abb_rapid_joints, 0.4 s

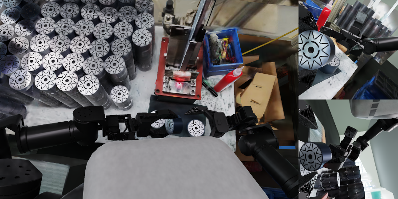R joints -21 -48 61 -73 -60 -34 84, 262 -100 129, -25 96 8, 95 26 -16, 92. L joints -19 54 -70 -116 -23 -7 -5, 268 -64 102, 24 -92 -31, -65 9 -75, 73. Camera 147 20 849, 26 5 -96, 18 -98 0
T_ROB_R: MoveAbsJ [-20.8,-47.6,61.3,-73.0,-59.5,-33.6,83.7], vmax, fine, tool0;
T_ROB_R: g_MoveTo 92.1;
T_ROB_L: MoveAbsJ [-19.1,54.4,-70.2,-116.3,-22.6,-7.0,-4.5], vmax, fine, tool0;
T_ROB_L: g_MoveTo 72.5;

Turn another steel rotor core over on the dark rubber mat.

T_ROB_R: MoveAbsJ [-20.9,-46.4,61.6,-72.4,-58.6,-33.9,83.0], vmax, fine, tool0;
T_ROB_R: g_MoveTo 92.4;
T_ROB_L: MoveAbsJ [-18.7,53.4,-70.4,-111.4,-24.2,-15.5,2.9], vmax, fine, tool0;
T_ROB_L: g_MoveTo 57.3;
